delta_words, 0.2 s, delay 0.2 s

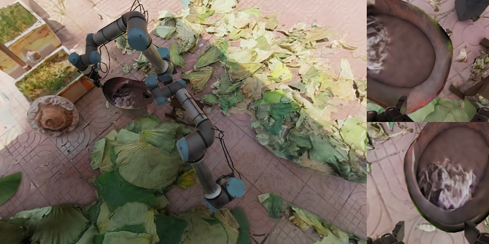R -644 1402 799, 23 97 -4, 34 -12 -93, 88. L -232 1403 666, -10 99 8, 98 8 20, 87. Camera 1712, 0 95 32, 100 0 0

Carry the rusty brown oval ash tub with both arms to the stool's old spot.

R right 9 down 44 away 2 L left 7 down 46 away 8 tipaway 0
